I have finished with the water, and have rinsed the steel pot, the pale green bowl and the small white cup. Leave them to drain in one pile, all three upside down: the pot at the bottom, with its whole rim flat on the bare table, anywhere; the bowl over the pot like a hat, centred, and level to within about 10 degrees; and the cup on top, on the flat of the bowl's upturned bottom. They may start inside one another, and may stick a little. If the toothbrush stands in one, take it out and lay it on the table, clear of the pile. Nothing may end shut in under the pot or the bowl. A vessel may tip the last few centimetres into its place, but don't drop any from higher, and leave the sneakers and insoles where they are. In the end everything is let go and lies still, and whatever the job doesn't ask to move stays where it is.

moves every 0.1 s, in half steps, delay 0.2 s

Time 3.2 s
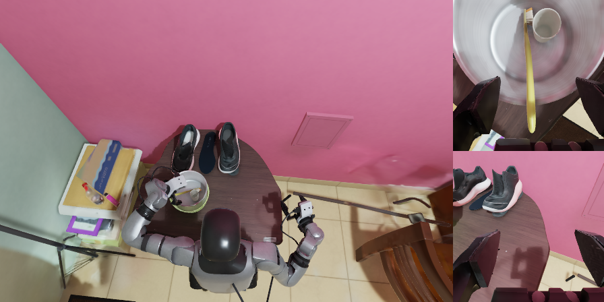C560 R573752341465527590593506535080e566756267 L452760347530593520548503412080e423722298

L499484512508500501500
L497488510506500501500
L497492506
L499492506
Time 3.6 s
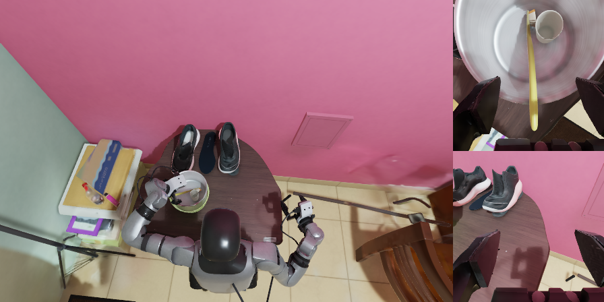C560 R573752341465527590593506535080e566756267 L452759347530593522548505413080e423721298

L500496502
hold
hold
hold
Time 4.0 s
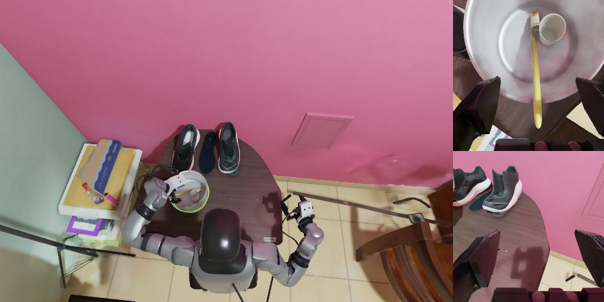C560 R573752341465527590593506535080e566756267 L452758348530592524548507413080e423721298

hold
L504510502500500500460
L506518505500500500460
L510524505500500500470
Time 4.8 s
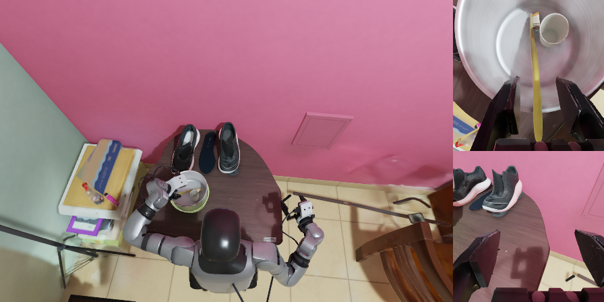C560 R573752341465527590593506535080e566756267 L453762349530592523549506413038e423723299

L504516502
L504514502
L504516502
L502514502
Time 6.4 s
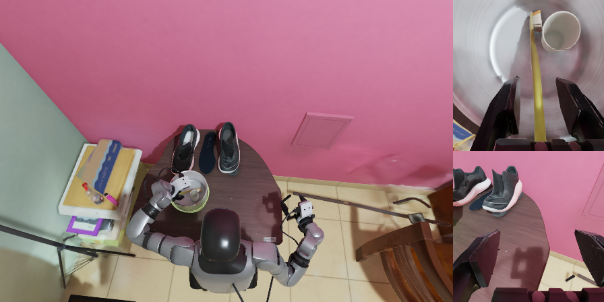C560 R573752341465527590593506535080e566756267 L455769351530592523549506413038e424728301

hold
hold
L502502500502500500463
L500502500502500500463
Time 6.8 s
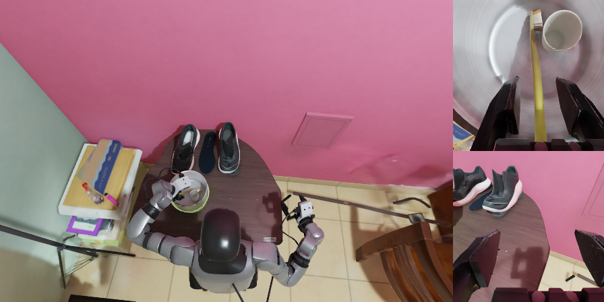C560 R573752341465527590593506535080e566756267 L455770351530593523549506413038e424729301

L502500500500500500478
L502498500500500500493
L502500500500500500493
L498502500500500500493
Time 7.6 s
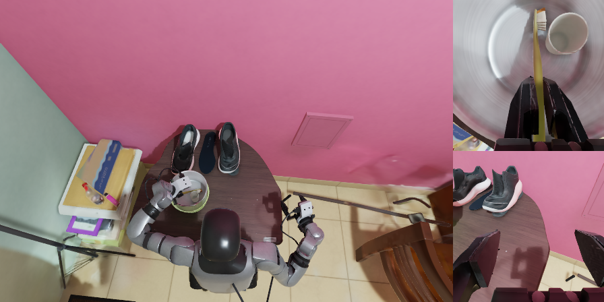C560 R573752341465527590593506535080e566756267 L456770351530592523549506413009e424728301

hold
L492470503502494496493
L483442506503490492493
L481420504505484488493
L484416498506482484493
L483418486506480482493
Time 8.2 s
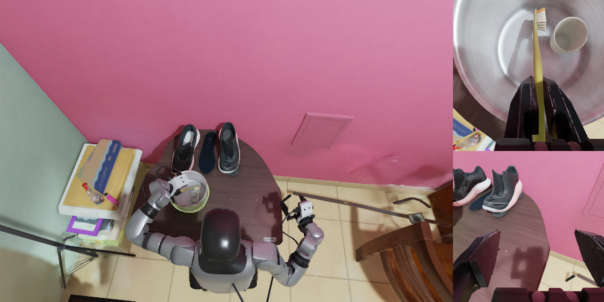C560 R573752341465527590593506535080e566756267 L453762352531591528553508416009e424725300

L480418482506480481493
L485440488507476475493
L490464497507472469493
L489484507510470465493
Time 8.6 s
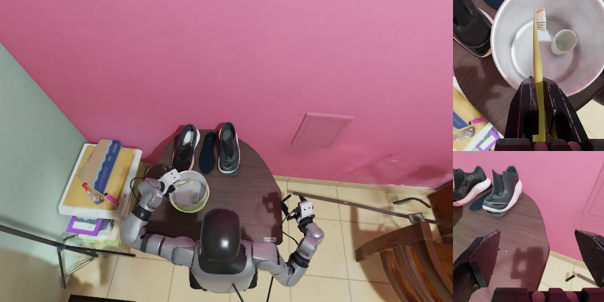C560 R573752341465527590593506535080e566756267 L449749350535587535565505424009e422721296

L482488514513468467493
L476492518513472471493
L474498515510476477493e498528484
L470506515508478481493e498524484
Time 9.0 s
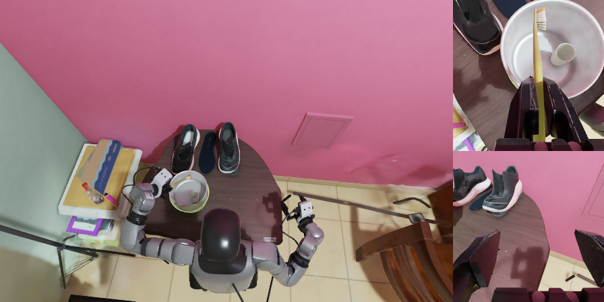C560 R573752341465527590593506535080e566756267 L447749351543579544576495435009e422725293

L483504510508486485493
L487508509507488489493
L485514507505490490493
L481520506503488490493
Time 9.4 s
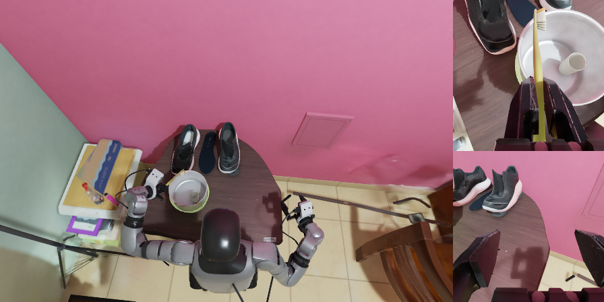C560 R573752341465527590593506535080e566756267 L442751354544572553583489446009e421730290

L475520508503488490493
L477520508505488490493
L481518506503490492493
L483520504503492494493
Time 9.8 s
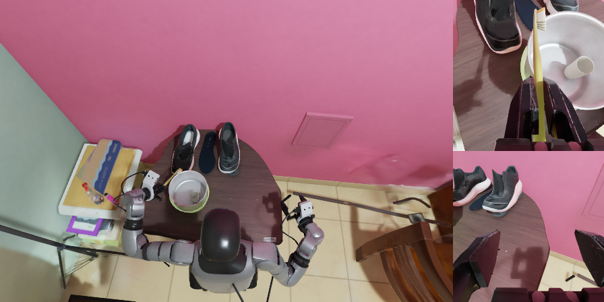C560 R573752341465527590593506535080e566756267 L438754355544568559587484453009e422735289

L481522504502494496493
L482528502502492496493
L482526502502492496493
L482526502502492496493
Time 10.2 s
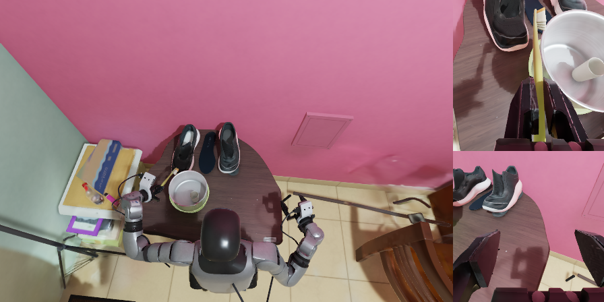C560 R573752341465527590593506535080e566756267 L434758356543565562588482457009e423738288

L482526502502494496493
L484526502502494496493
L486522501502494496493
L488524501502496496493
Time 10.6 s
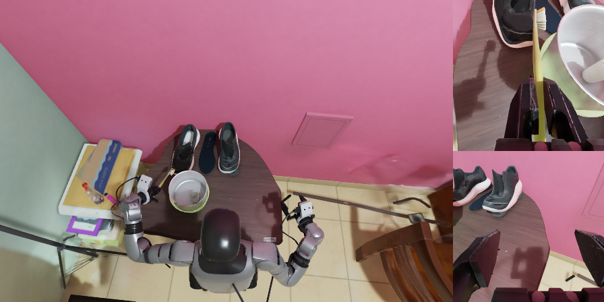C560 R573752341465527590593506535080e566756267 L431762356541563565590480462009e424741286

L488526499502496498493
L490530499502496498493
L490532497502496498493
L490530499
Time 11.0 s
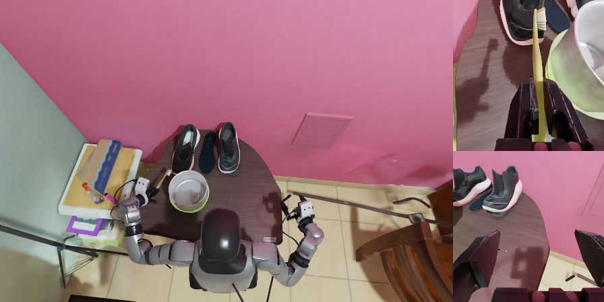C560 R573752341465527590593506535080e566756267 L428767357540561568592479466009e425744285

L488530499502496498493
L490530497
L494530497500498498493
L496528498502498500493
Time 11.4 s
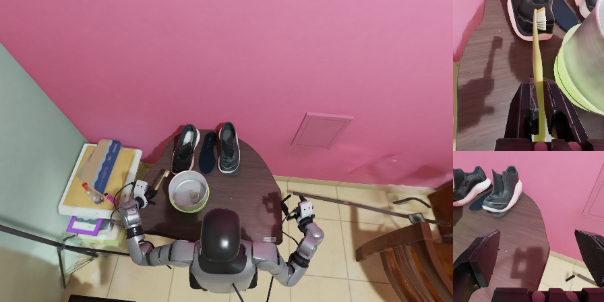C560 R573752341465527590593506535080e566756267 L425772357538560571593478469009e426747284

L498532496
L498534496502500498493
L498534498502500500493
L500534496500500498493
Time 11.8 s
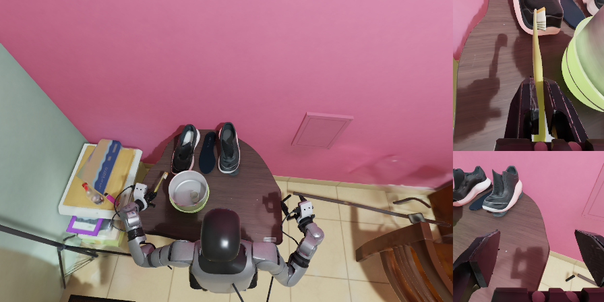C560 R573752341465527590593506535080e566756267 L423777356536559573593478472009e428749283

L498534496500500500493
L498534496500498500493
L500530498
L504526498
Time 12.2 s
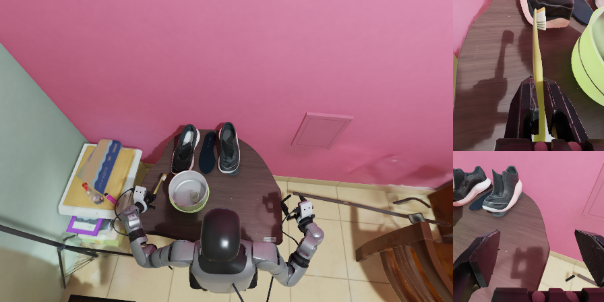C560 R573752341465527590593506535080e566756267 L421782356534558574594478474009e429751282

L504524498
L508522499
L510520501
L510520501
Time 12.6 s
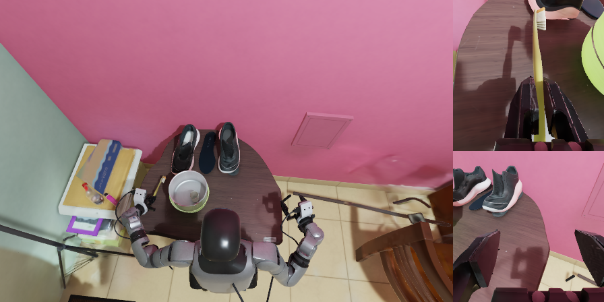C560 R573752341465527590593506535080e566756267 L419787355532558575595478476009e430753282

L510518501
L510516499
L510514499
L510512501
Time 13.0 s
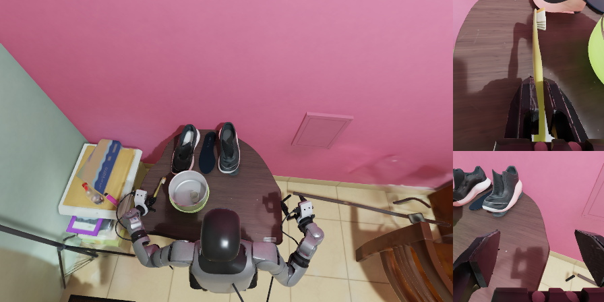C560 R573752341465527590593506535080e566756267 L419791355532558575595479476009e431754283

L510510501
L512510501
L512508501
L512508501
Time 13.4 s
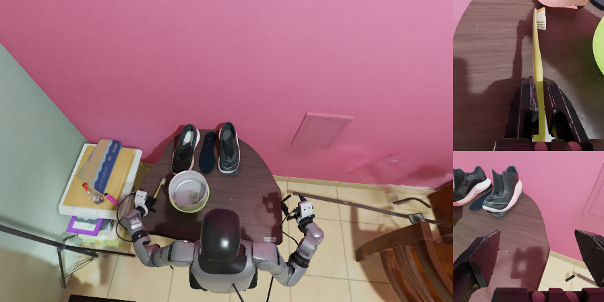C560 R573752341465527590593506535080e566756267 L419793355532558574595479476009e431754284

L510508501
L510510501
L510510501
L512510501
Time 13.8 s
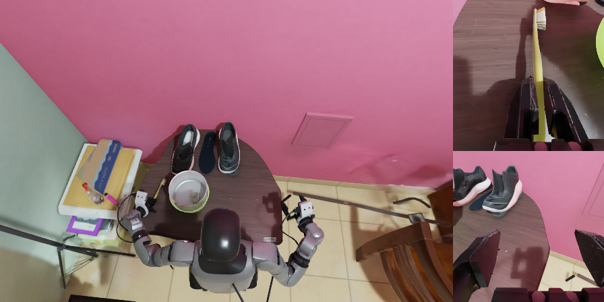C560 R573752341465527590593506535080e566756267 L419794355532558574595479476009e432755284

L512510501
L512508501
L510506501
L512502503
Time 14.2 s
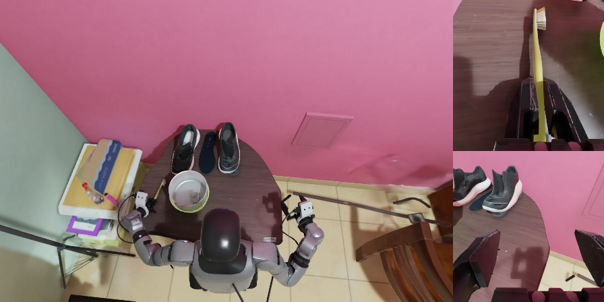C560 R573752341465527590593506535080e566756267 L419796354532558574595479476009e432755285

L512500503
L512500503
L512500501
L510498501
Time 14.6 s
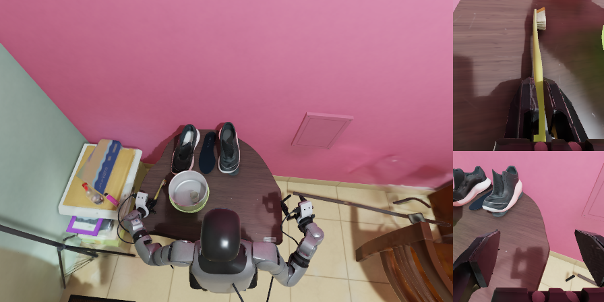C560 R573752341465527590593506535080e566756267 L419797354532558574595479475009e432755285

L506498503
L504498500
hold
hold
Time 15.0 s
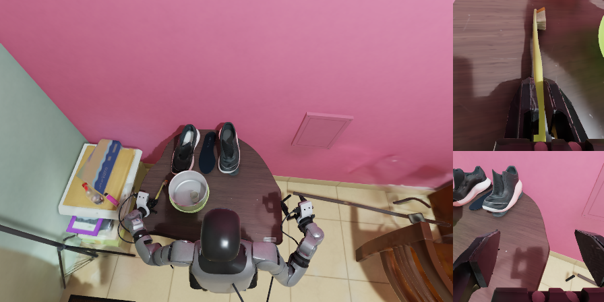C560 R573752341465527590593506535080e566756267 L420797355534558574594479474009e432755285

hold
L500500500500500500540
L500500500500500500540
L500500500500500500540
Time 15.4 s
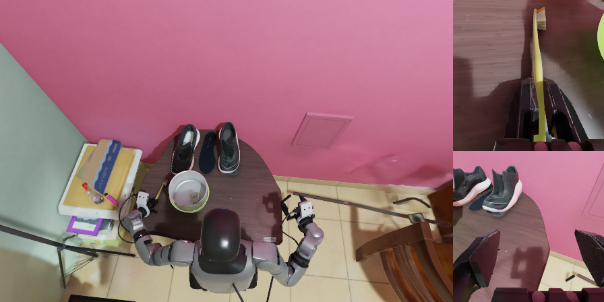C560 R573752341465527590593506535080e566756267 L420797355534558574594478474013e432755285

L500500500500500500522
L498502500500500500509
hold
L498504498
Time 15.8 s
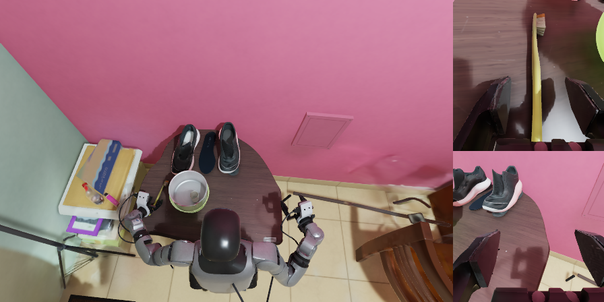C560 R573752341465527590593506535080e566756267 L420796355535557574594478473058e432755285

hold
hold
L504458498
L510414497
L522378502496512502500
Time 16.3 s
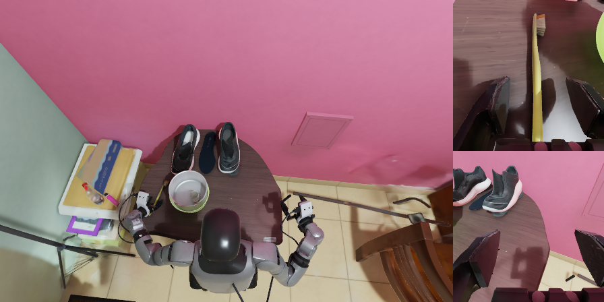C560 R573752341465527590593506535080e566756267 L420796355534558574594478473059e432754285

L531366509494526501500
L538378504490534503500
L544390498486538503500
L553404495486540503500
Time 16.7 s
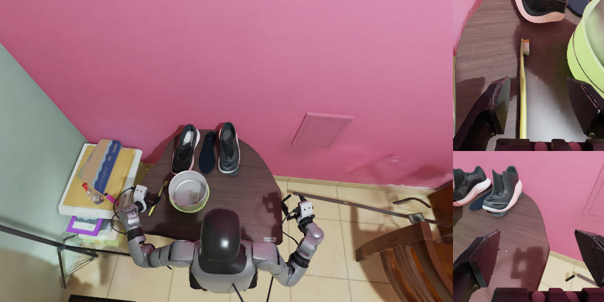C560 R573752341465527590593506535080e566756267 L422778354538563568592480467059e426747283

L553412493485540505500
L559428490485540505500
L561436490485540507500
L551458491489532505500
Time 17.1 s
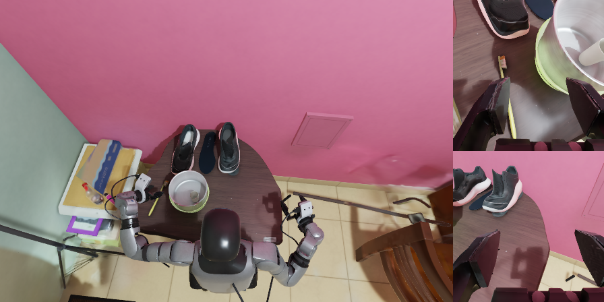C560 R573752341465527590593506535080e566756267 L431761354550570551583479447059e422734289

L539476492492524503500
L533488493494518503500
L531482495497516506500e501470508
L526482497497516506500e501468506
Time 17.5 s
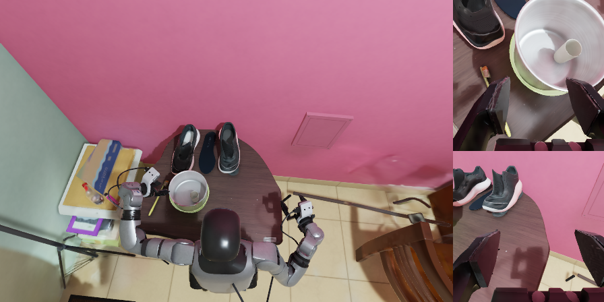C560 R573752341465527590593506535080e566756267 L440754353556574537572478434059e422726294

L528484497498516504500
L532490499500516504500
L533492495499516506500
L532490497499516506500
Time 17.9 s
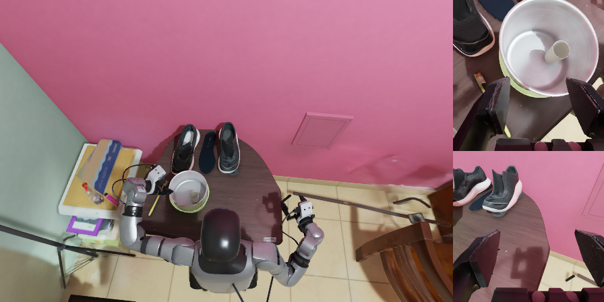C560 R573752341465527590593506535080e566756267 L446751352557577529565479427059e422722296

L528490499501516506500
L528494501501514508500
L530496501503514510500e505486513
L532496501503514510500e505486515
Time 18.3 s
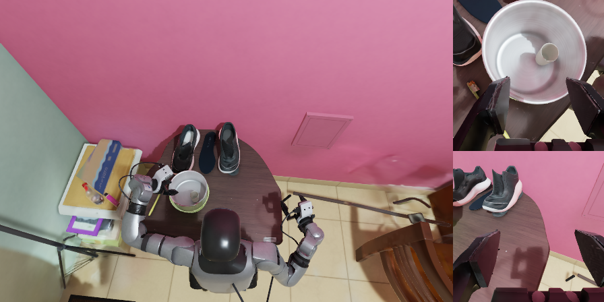C560 R573752341465527590593506535080e566756267 L451750351556579523559481421059e423721298

L532500497501514510500
L530502499501514508500
L528502501503512508500
L524502502505510509500
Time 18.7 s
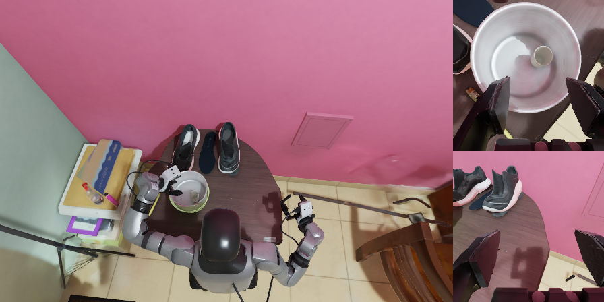C560 R573752341465527590593506535080e566756267 L456750350553583518552485416059e424720301

L524500504505510509500
L521498506507510509500
L518498506507508509500e505488511
L516500506505508509500e505486509
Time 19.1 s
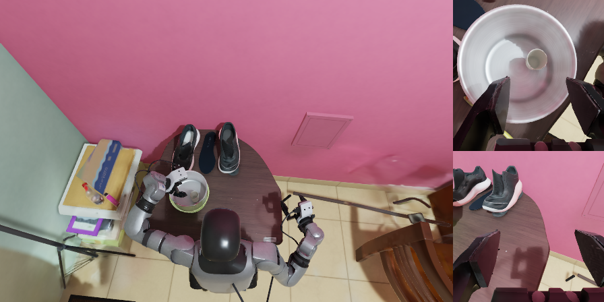C560 R573752341465527590593506535080e566756267 L461752349550586515547488413059e425720303

L518500504504506504500
L514502503502506502500
L512498503504504502500
L511496507506504503500
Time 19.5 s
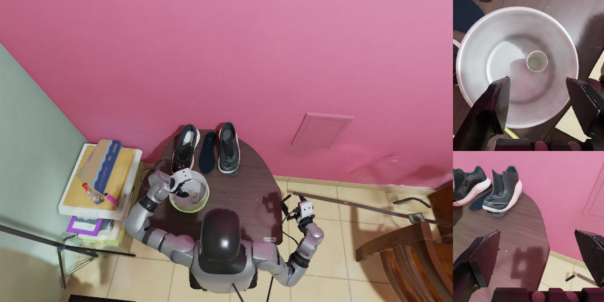C560 R573752341465527590593506535080e566756267 L463753349545588513544491410059e426719305

L513496507506506503500
L511496509508506505500
L511494509508504505500
L511494509508504505500
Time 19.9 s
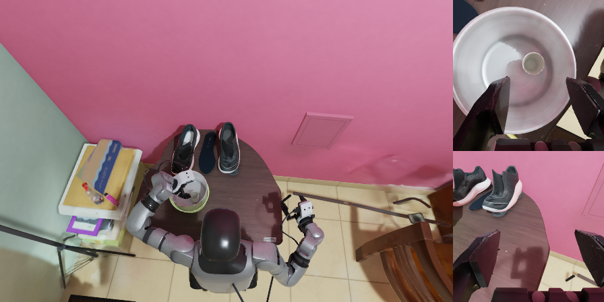C560 R573752341465527590593506535080e566756267 L465754349544589512541492409059e426719306

L511494509506504503500
L509496509506504503500
L509496509508504505500
L509494511508504505500e505490507
